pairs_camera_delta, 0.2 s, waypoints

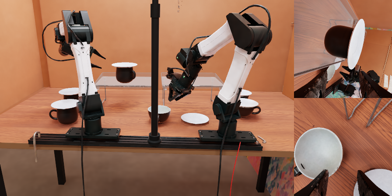R 123 1 1082, -42 74 53, 73 -7 68, 37. L -227 -176 1168, 83 34 45, 42 -90 -9, 48. Camera 443, 0 -95 -31

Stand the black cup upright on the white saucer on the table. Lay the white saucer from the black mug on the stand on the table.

R: position x=-1 y=+3 z=+0 rotation rx=-0.2 ry=-0.2 rz=-0.3 grip=+1 | L: position x=+2 y=+1 z=+1 rotation rx=+0.0 ry=+0.3 rz=+0.2 grip=-1
